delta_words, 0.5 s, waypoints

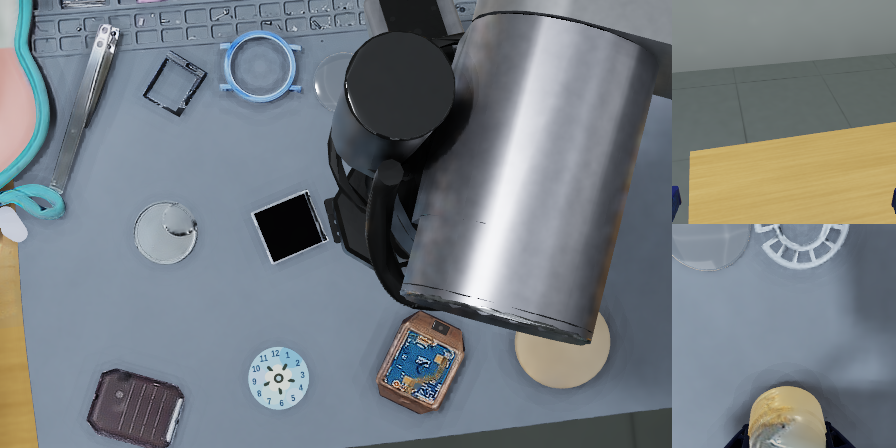R 110 677 13, 1 100 0, 97 -1 26, 35. L -218 490 229, 13 29 95, 99 -4 -12, 103. Camera 703, 8 100 1, 100 -8 0

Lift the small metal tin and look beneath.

R right 5 up 22 near 19 tipaway 0 close 10
